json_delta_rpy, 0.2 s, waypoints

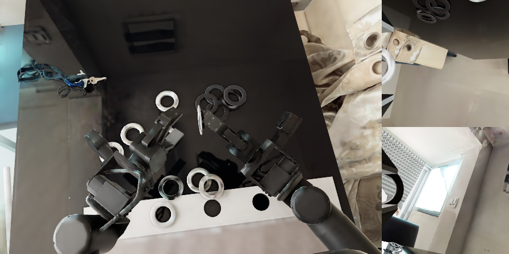R 393 -18 195, 63 71 32, 45 0 -89, 41. L 395 50 190, 69 -70 -15, 21 -1 98, 79. Camera 152 52 843, 33 -4 -94, -12 -99 0

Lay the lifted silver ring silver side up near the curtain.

{"right": {"position": {"x": 0.0, "y": 0.3, "z": 1.2}, "rotation": {"roll": 0.2, "pitch": 0.1, "yaw": 0.0}, "grip": 0.28}, "left": {"position": {"x": 1.1, "y": -7.7, "z": 1.8}, "rotation": {"roll": -0.1, "pitch": -0.1, "yaw": 0.2}, "grip": 0.75}}
